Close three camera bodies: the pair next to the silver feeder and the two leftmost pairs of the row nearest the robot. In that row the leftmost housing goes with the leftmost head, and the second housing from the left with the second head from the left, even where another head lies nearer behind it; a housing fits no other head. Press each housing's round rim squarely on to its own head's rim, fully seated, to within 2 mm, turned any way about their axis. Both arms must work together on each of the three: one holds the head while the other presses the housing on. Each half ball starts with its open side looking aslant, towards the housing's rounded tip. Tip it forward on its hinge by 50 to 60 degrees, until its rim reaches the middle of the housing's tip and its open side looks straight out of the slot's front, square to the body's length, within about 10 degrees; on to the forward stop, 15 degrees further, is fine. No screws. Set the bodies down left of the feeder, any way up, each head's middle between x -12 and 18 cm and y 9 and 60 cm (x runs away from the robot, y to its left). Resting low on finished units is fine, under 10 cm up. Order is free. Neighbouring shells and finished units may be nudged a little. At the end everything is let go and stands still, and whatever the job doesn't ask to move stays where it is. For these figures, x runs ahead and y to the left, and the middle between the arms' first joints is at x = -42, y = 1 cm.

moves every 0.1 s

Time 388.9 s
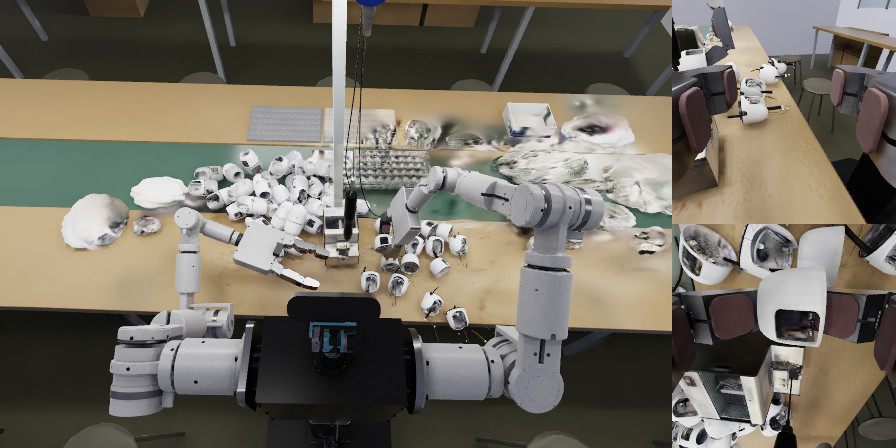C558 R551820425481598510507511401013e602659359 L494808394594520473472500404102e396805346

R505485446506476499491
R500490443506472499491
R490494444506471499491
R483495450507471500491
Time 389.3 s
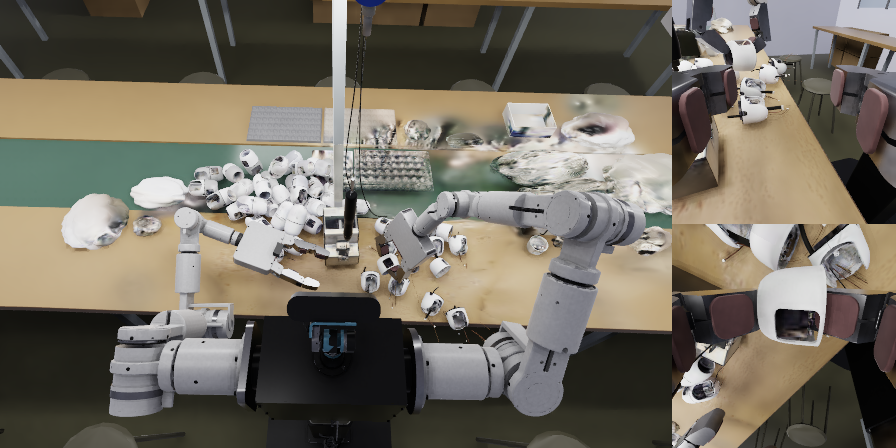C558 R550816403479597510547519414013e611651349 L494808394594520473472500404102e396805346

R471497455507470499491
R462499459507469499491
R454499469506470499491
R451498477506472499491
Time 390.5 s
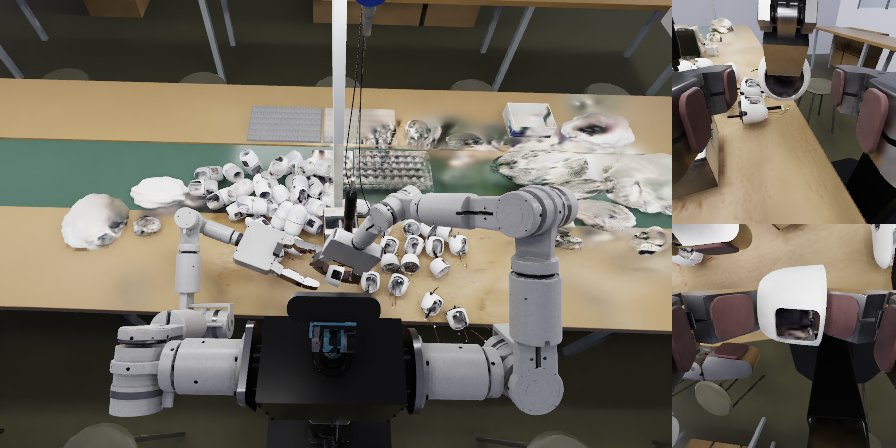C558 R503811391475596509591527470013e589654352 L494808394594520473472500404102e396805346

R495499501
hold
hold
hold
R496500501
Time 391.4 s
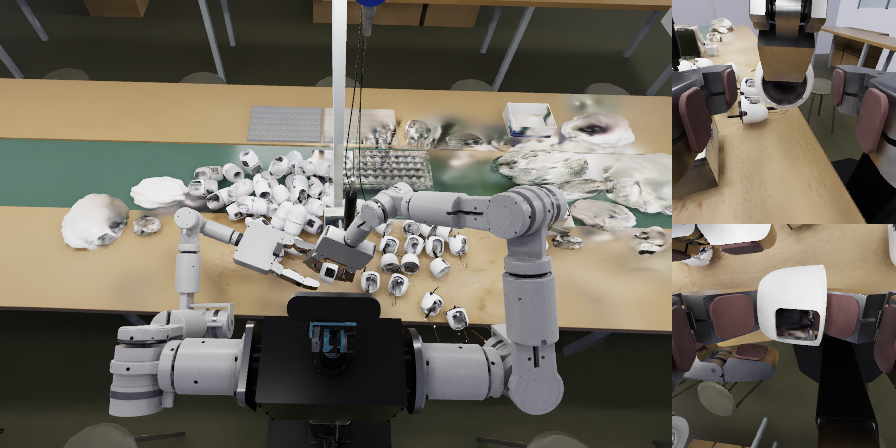C558 R497810393475596509591527470013e585655352 L494808394594520473472500404102e396805346

R486498504499500500491
R489499503
R491499502
R494499501 L500500500500500500460
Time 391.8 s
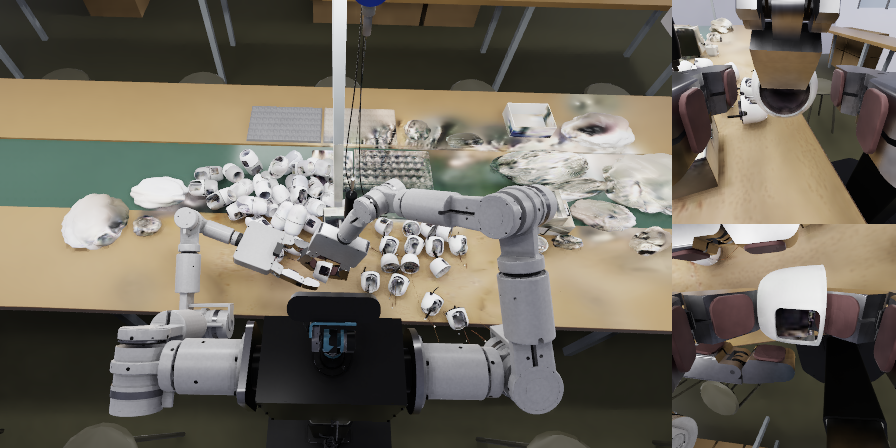C558 R493809394475596508591527470013e582657353 L494808394594520473472500404087e396805346

R496500501 L500500500500500500460
R496500501e501503505 L500500499500500500460
R496500501e501504505 L500500500500500500460
R495499501 L500500500500500500461
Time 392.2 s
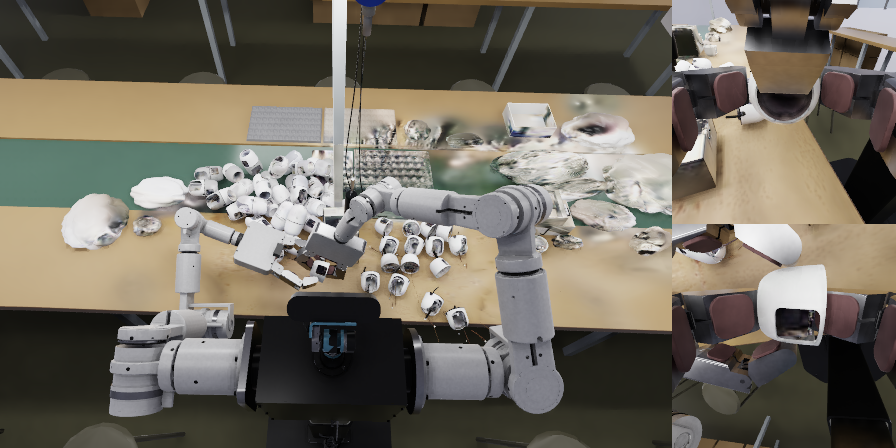C558 R491809394474596508591527470013e581658354 L494808393594520473472500404047e396805346

R495499501 L500500500500500500465
R497500501 L500500500500500500465
L500500500500500500465
hold
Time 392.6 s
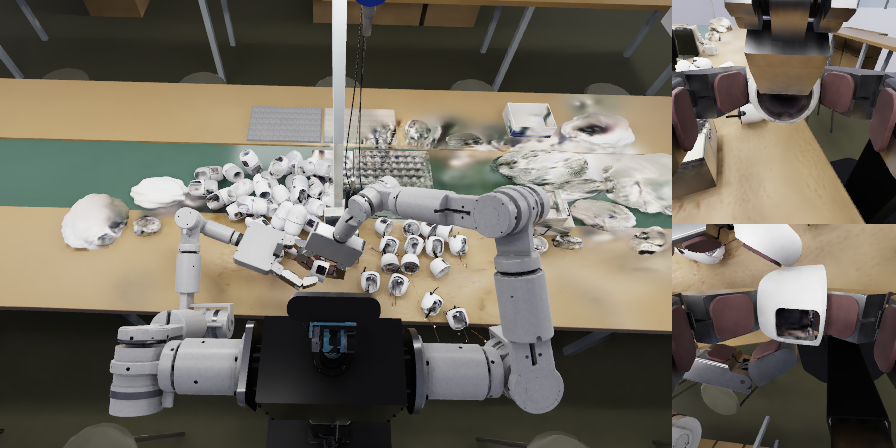C558 R491809394475597508592526470013e581658354 L494808393594520473472500404047e396805346

hold
R500500500500501500540
R500500500500501500540
R500500500500500500540
R500499500500499500540
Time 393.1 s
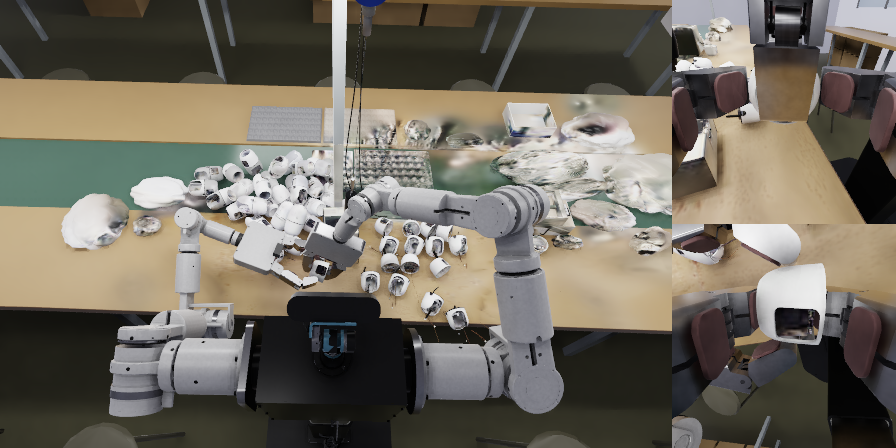C558 R491809394475597508591526469069e580658354 L494808393594520473472500404047e396805346

R500499500500500500540
R500500500500500500521
R500500500500500500505
R500500500
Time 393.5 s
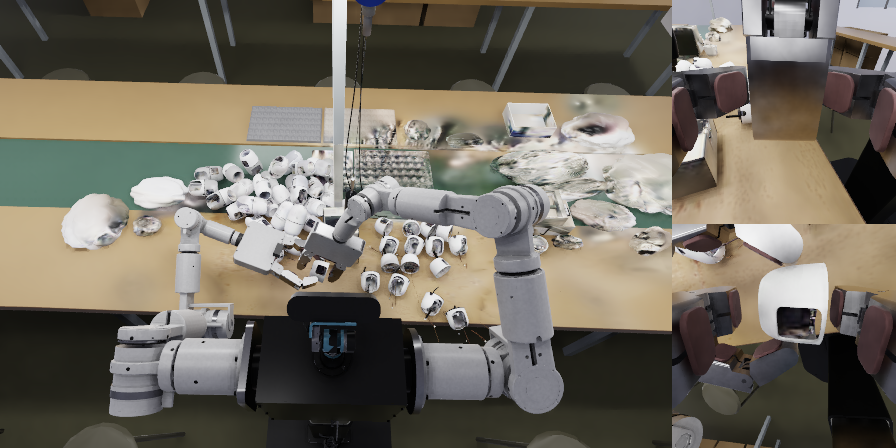C558 R491809394475596508591526469101e581658354 L494808393594520473472500404047e396805346

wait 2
R502495500
R504489499
R508477498
R510468498
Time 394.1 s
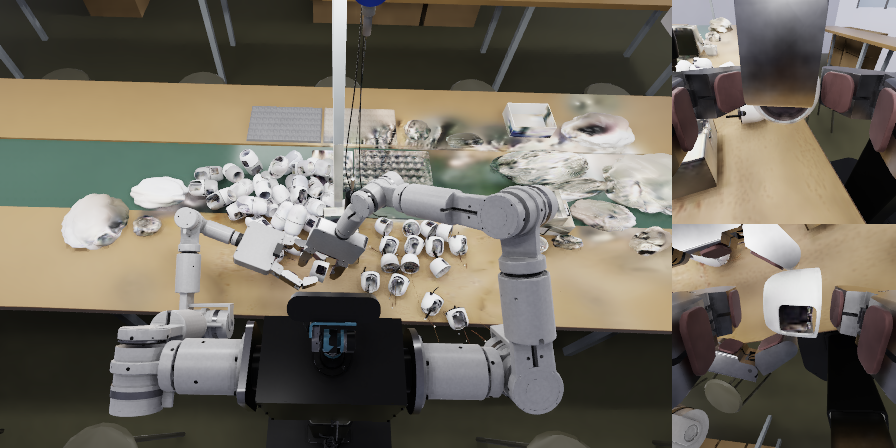C558 R492802395475596508591527469101e584655351 L494808393594520473472500404047e396805346

R511464498
R511464498
R515475497501499499490
R519487496500498498490
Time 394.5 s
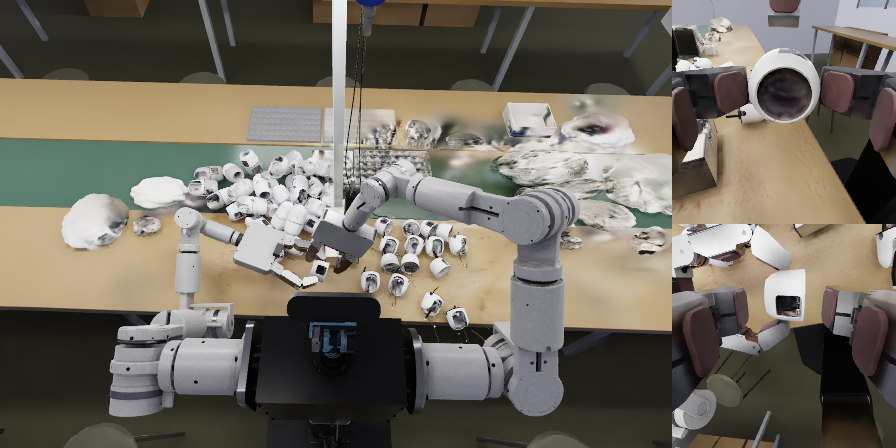C558 R498790393475597508592526470088e590649346 L494808393594520473472500404047e396805346

R532501491499495496500e519496499
R542510488500493495500
R548515487499492494500
R551516488499491493500
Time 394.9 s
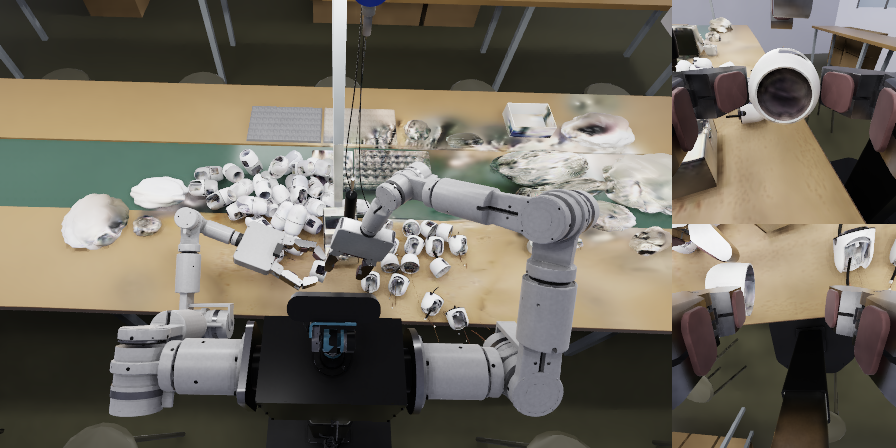C558 R516795387483598505596518480091e597648346 L494808393594520473472500404047e396805346

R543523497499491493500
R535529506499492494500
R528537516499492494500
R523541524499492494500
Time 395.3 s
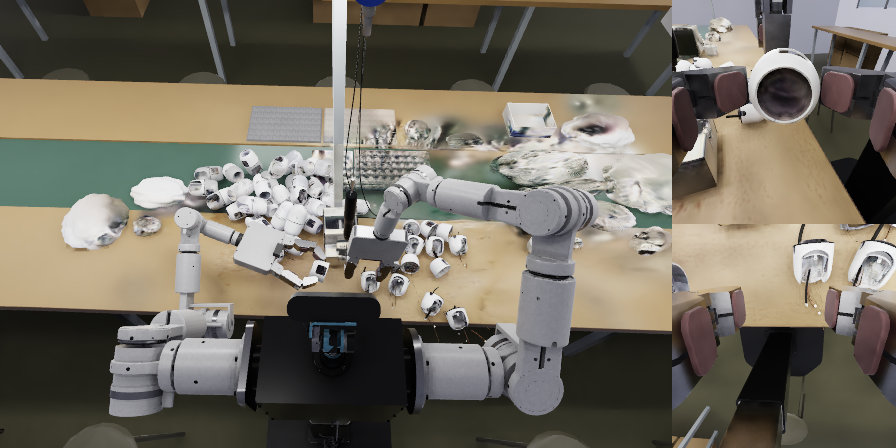C558 R531808391492600501599508493091e599653352 L494808393594520473472500404047e396805346

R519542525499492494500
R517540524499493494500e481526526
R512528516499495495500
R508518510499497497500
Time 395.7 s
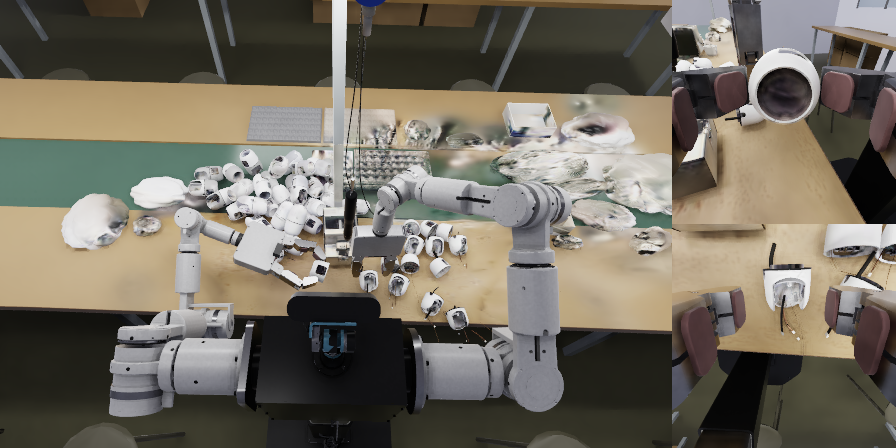C558 R537821400499600500600501502091e593662362 L494808393594520473472500404047e396805346

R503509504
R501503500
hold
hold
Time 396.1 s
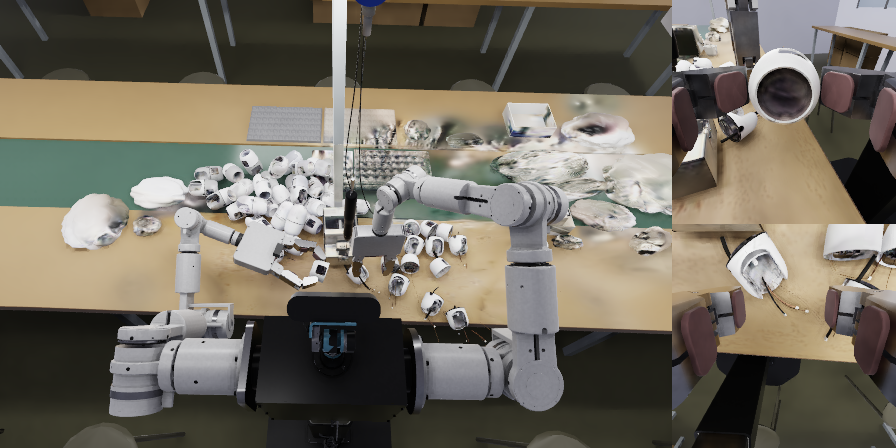C558 R538823400500600500600500503091e593664363 L494808393594520473472500404047e396805346

hold
hold
R496504503500492501500
R492509506501484501500
R487515509501476502500
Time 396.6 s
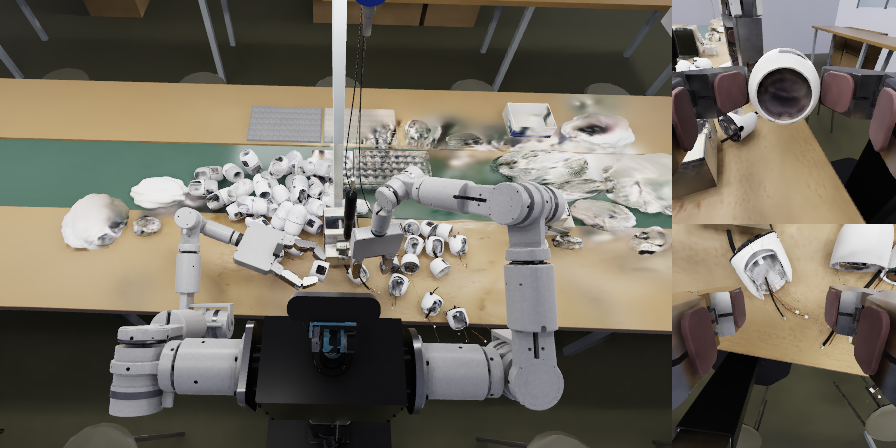C558 R536825402499600500598501520091e593667366 L494808393594520473472500404047e396805346

R483518511501469502500
R483521511500469502500
R483522510500470502500
R489526506500481502500
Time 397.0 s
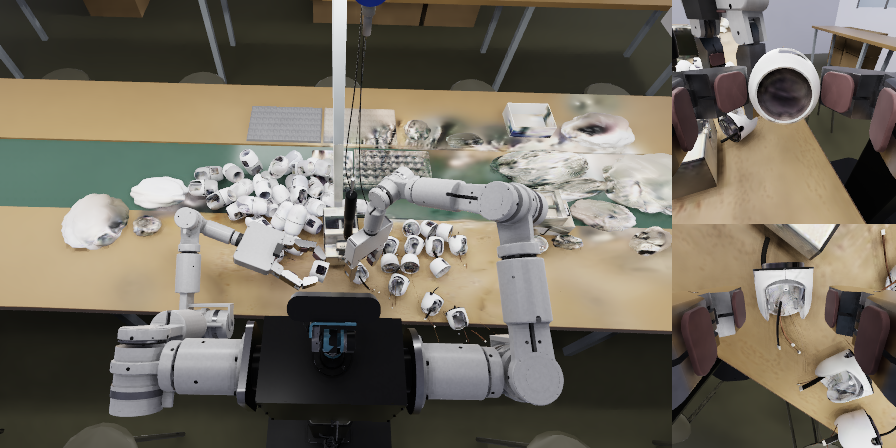C558 R529834407496600500580503560091e593677373 L494808393594520473472500404047e396805346

R495529502500492501500
R499526499
R500523499
R500517499
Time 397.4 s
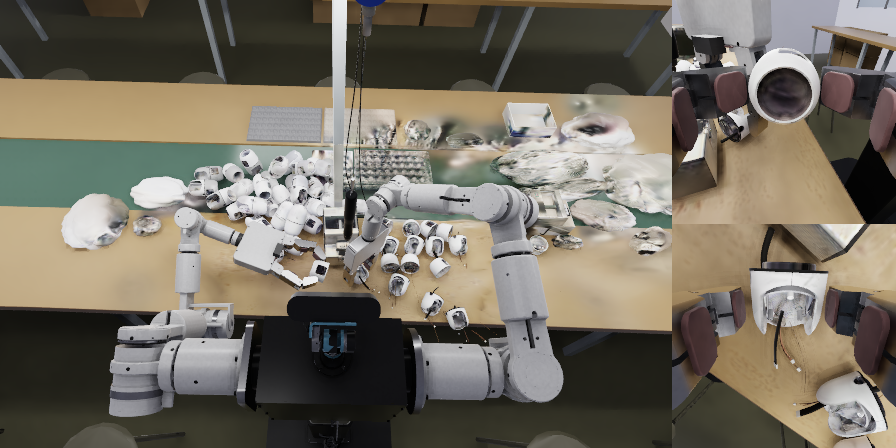C558 R528844407495600500577504564091e592683377 L494808393594520473472500404047e396805346

R500513499
R500507499500500500460
R500502500500500500460
R500500500500500500460
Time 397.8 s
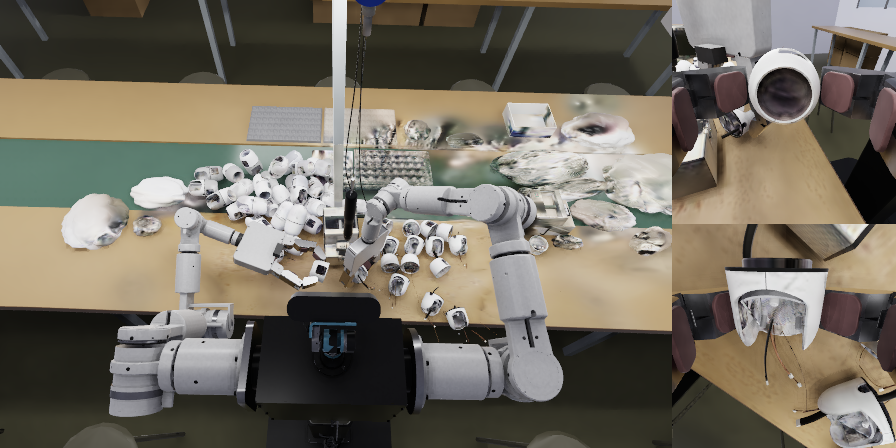C558 R528846407495600500577503564043e591685378 L494808393594520473472500404047e396805346

R500500500500500500466
R500500500500500500463
R500500500500500500464
R500500500500500500464
R500500500500500500464
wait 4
R500499500
R500497500
R500492500
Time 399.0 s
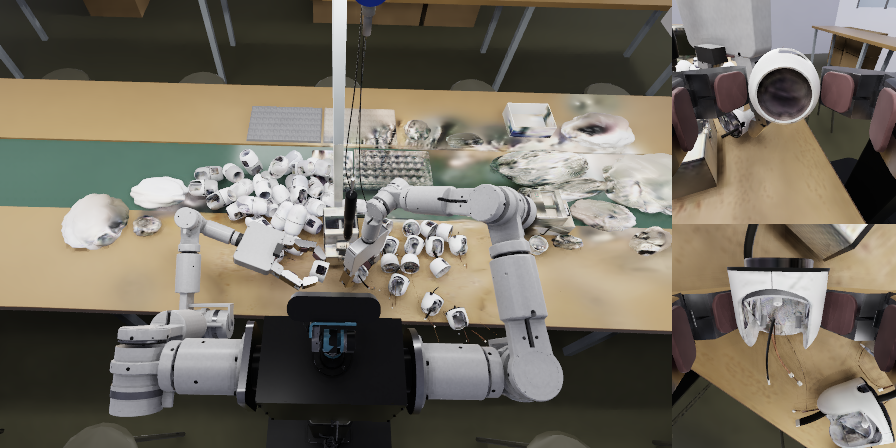C558 R528846407495600500577503564043e591684378 L494808393594520473472500404047e396805346

R500488499
R499479499
R499471498500499501490
R498462495502494502490
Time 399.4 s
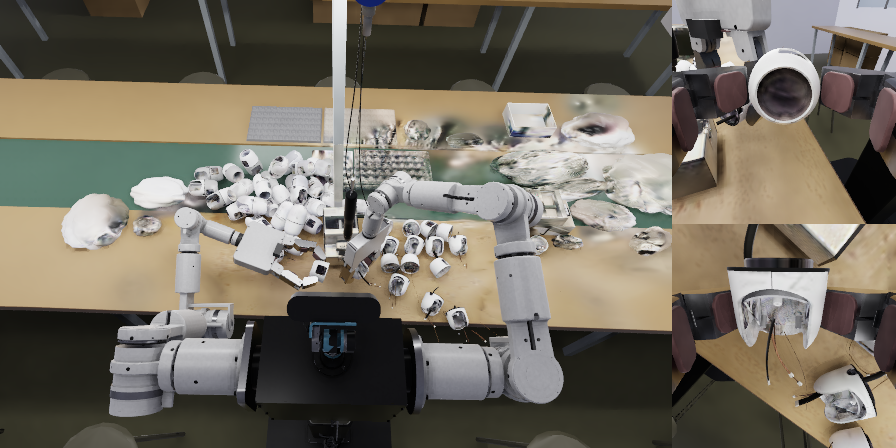C558 R528836407494600501575504566043e594678375 L494808393594520473472500404047e396805346

R497457491503490503490
R492462480505483505490
R489470471506477506490
R485483465506475506490
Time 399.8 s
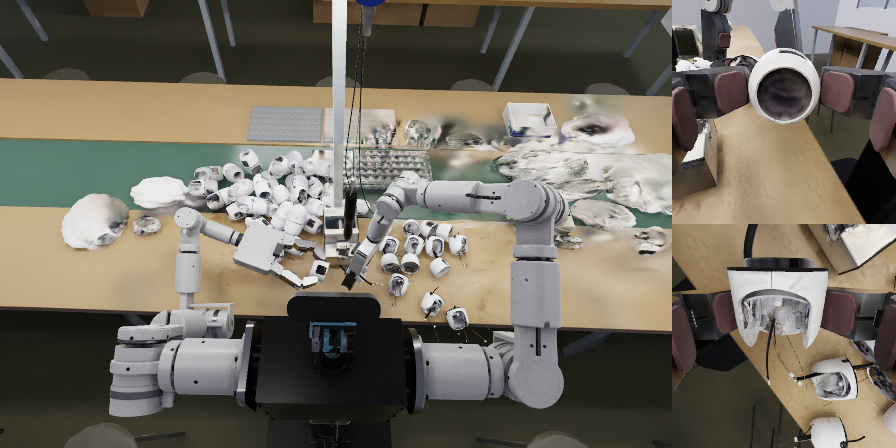C558 R524822397487599505554503584043e602668368 L494808393594520473472500404047e396805346

R481492466506475507490
R478496474504482505490
R475496486503489503490
R475496496502494501490
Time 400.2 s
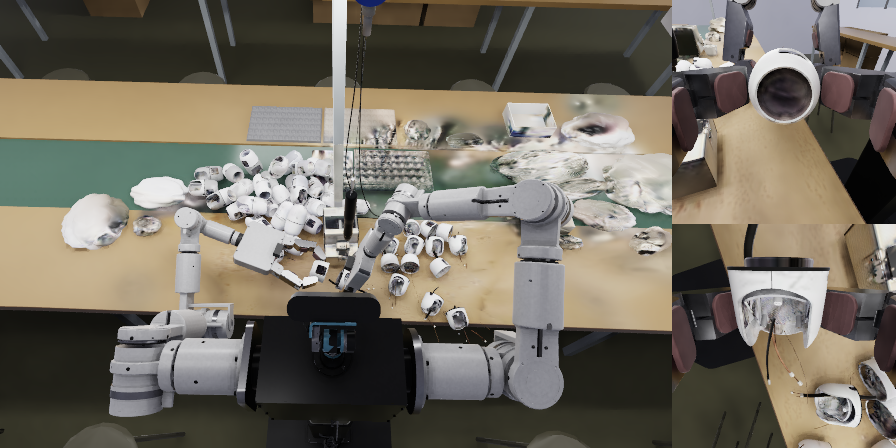C558 R515820388479598507533500595043e604666367 L494808393594520473472500404047e396805346

R477496503
R483497505
R490498502
R496499501
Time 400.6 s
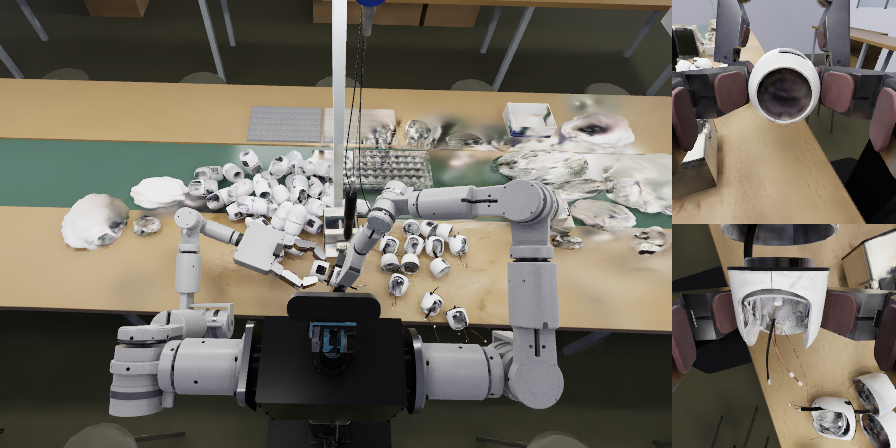C558 R509819390479597507532500595043e599667367 L494808393594520473472500404047e396805346

hold
hold
hold
R498498500499499499490
R497497501
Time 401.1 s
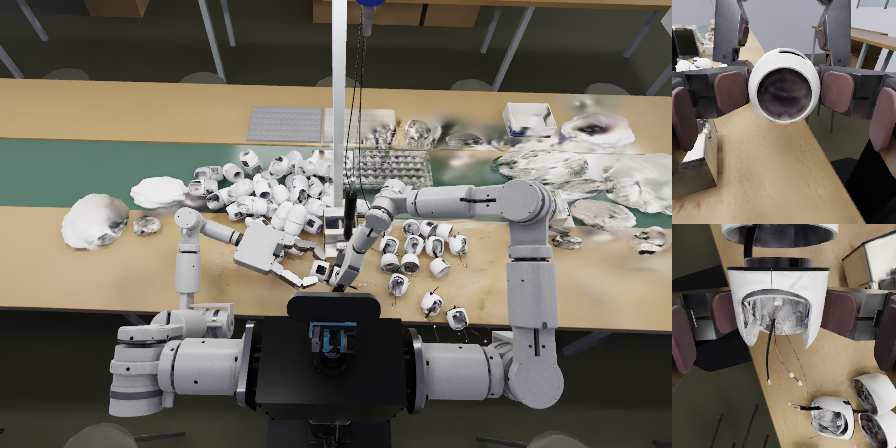C558 R508819390480598507531500595043e598667368 L494808393594520473472500404047e396805346

R495496502499500498490
R495495502499500497490
R493496502
R493498501
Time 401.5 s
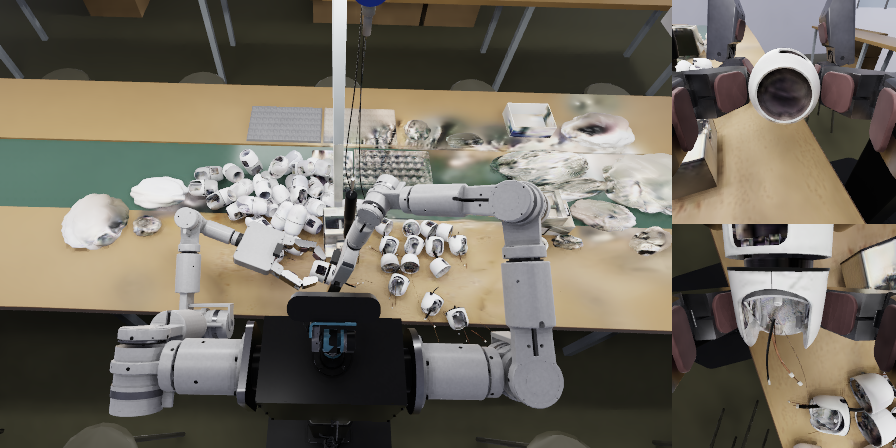C558 R506817391483598505531500595043e595668368 L494808393594520473472500404047e396805346

R494499502
R494499502
R494499501
R493499501
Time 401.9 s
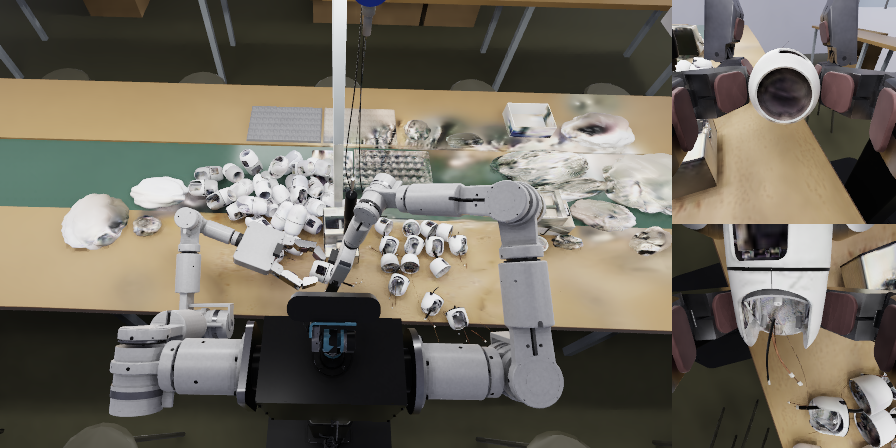C558 R505817391483598505531500595043e593668368 L493808393594520473472500404047e396805346

R494499501
R495499501
R497499501
R498499500
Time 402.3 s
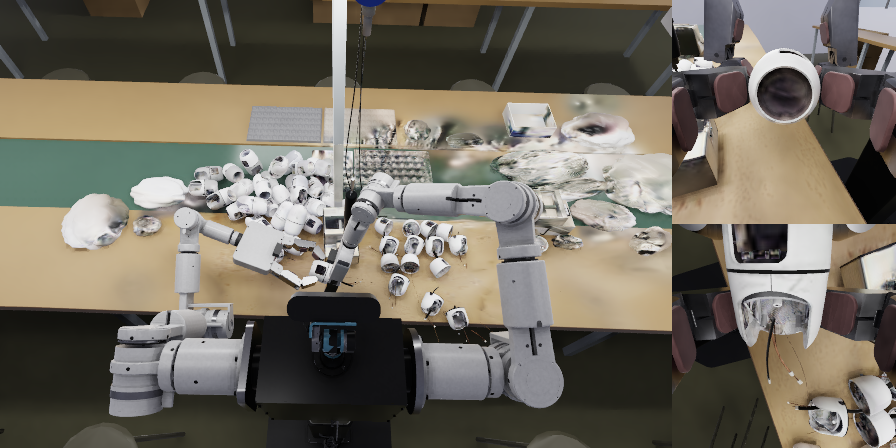C558 R505817391484599505531500595043e592669368 L493808394594520473472500404046e396805346

R498499500
R498499500
R498499500
R497499500
R498499500
R498499500
R498499500
R498499500
R498499500
R498499499
R498499500
R500499499
R503500498
R501500499500500500540
R499500500500500500540
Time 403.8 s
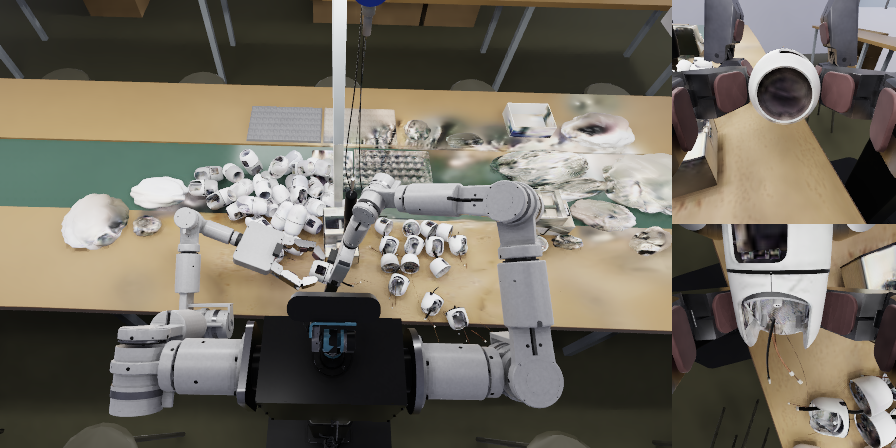C558 R504817391483598505531500595059e592669368 L493808394594520473472500404046e396805346

R499499500500500500540
R500500500500500500526
R500500500500500500524
R501500500500500500509
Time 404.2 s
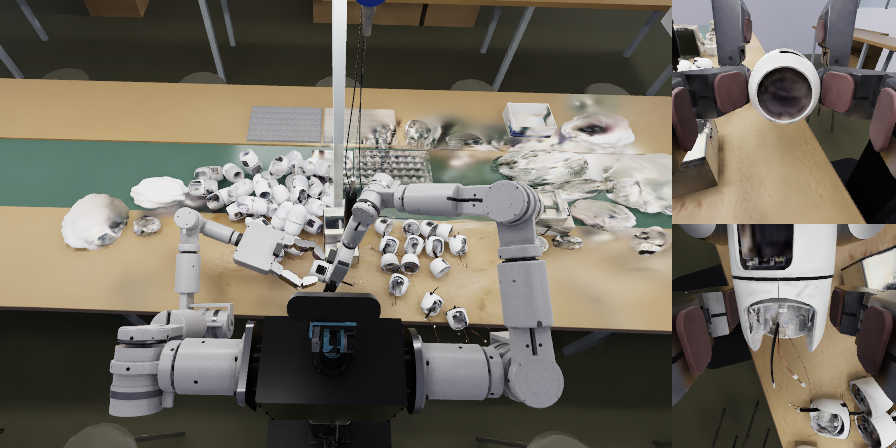C558 R504817391483598505531501595101e592669368 L493808394594520473472500404046e396805346

hold
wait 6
R502495499
R504490499
R509479499500499500500 L500500500500499500490
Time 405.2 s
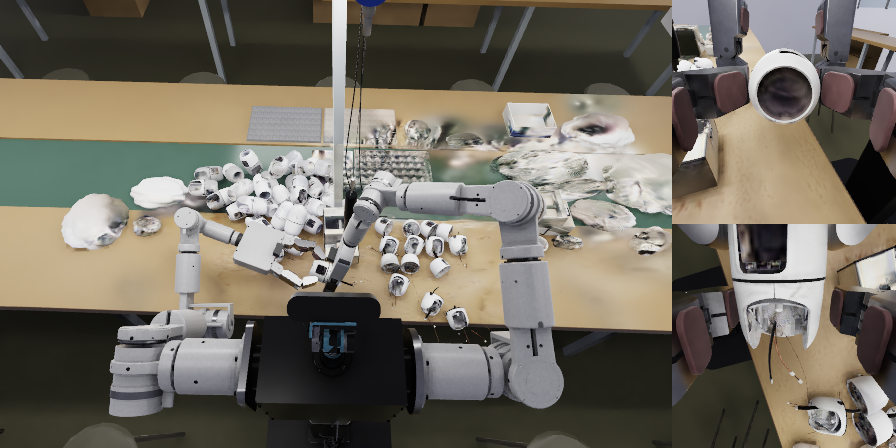C558 R505814391483598505531500595101e595667367 L494808394594520473472500404046e396805345

R514471497501497501500 L500500500499497499490
R516465494502494506500 L500500499499494497490
R519462491503492510500 L499501498499492496490
R518466486504491517500 L499501497498491495490
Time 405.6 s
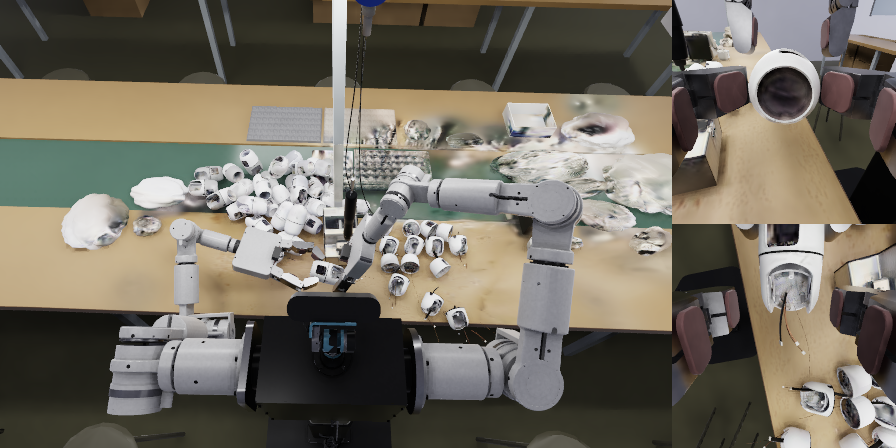C558 R511800387471596506520500598101e615663362 L494808393597515481481500402046e398809337

R515471481504489522500 L499500497497489494490
R513479480502489521500 L499500497497489494490
R509485482500489518500 L499501496498489494490e506513455
R503493489499491510500 L499501497498490494490e504510458
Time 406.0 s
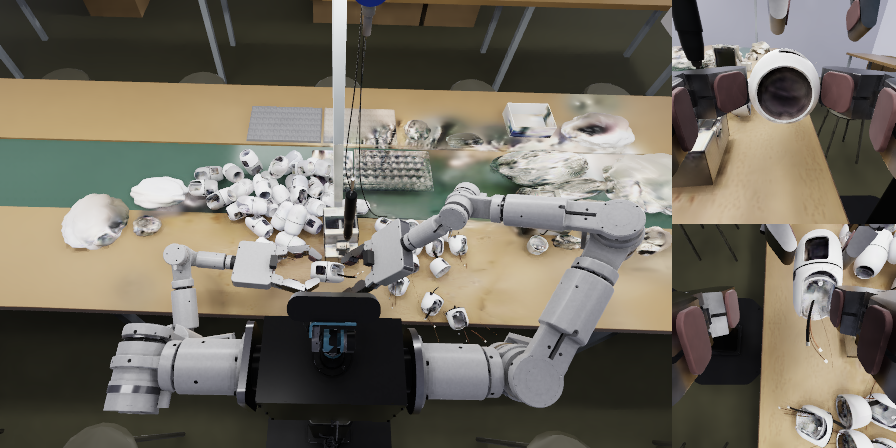C558 R516792379447585502502499600101e649673359 L493807392600506496497498400046e401815320

R499500495498493503500e508513505 L499502496498491495490
R495504499499494498500e486497507 L500501497499494497490
R494507502500496495500 L500500498499496498490
R494505501500498497500 Le493502489
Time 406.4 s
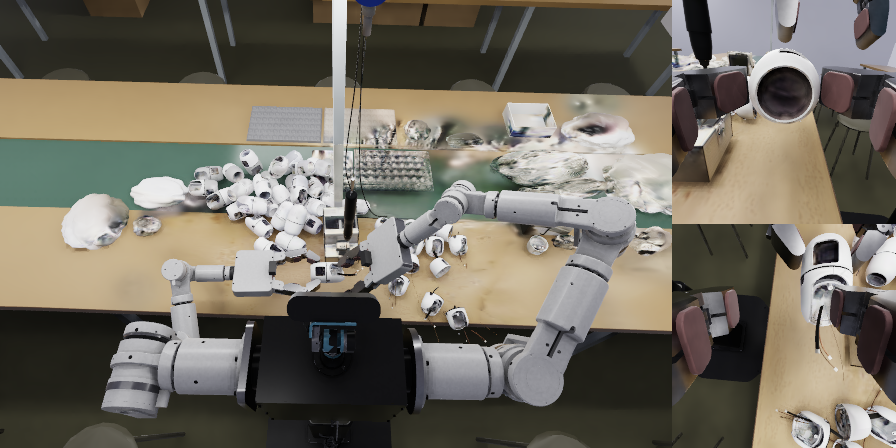C558 R513794378448585497495501600101e646674362 L493807392600501505505496400046e403817310

R496503499 Le489501493
R498503500500500499500e491491498 L499501498
R498502500500500498500e488489498 L500501499
hold
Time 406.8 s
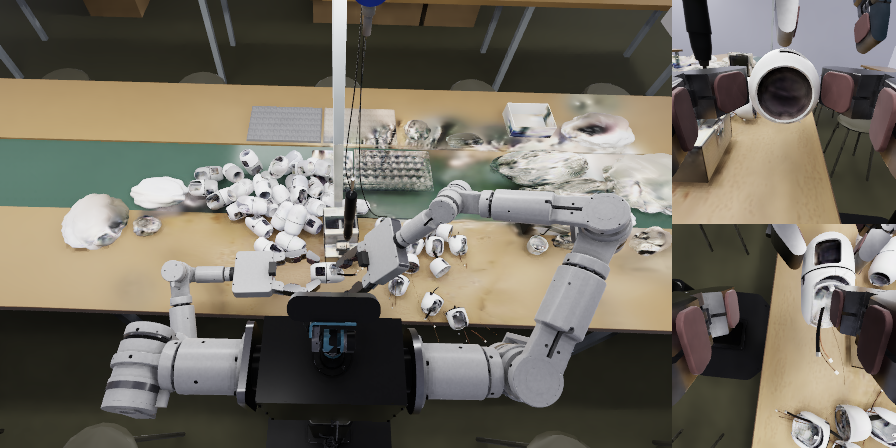C558 R513794378450586496494501600101e643672362 L493807391600501505505496400046e401817309

hold
hold
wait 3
R499505500501500498500
R498509500502500497500
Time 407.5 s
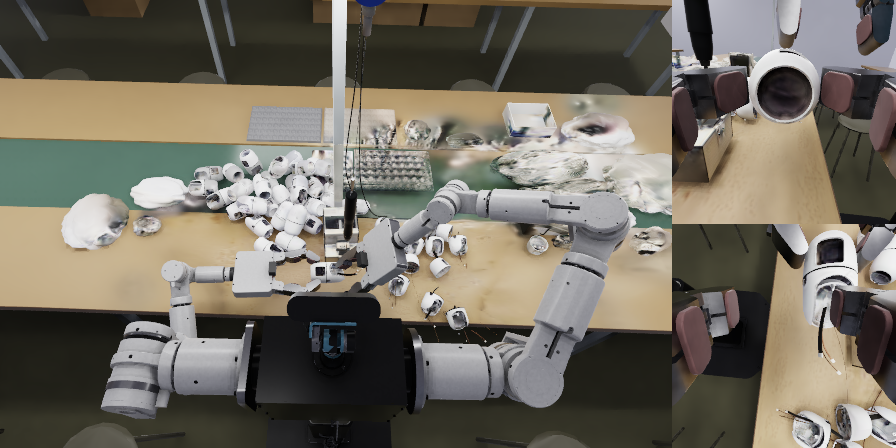C558 R512796378451587497494500600101e640671362 L493807392600501505505496400046e401817309

R496512499502500496500
R495513499502501495500
R494512499501500495500
R493511500501499496500
